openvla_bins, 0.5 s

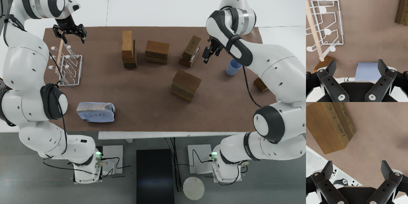R 305 -225 1010, -4 57 82, 77 -50 39, 88. L -409 -311 1010, 1 52 86, 100 -2 0, 88. Camera 1135, -1 -37 -93

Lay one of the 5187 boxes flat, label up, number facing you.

92 150 141 128 106 104 255 128 128 128 128 128 128 254
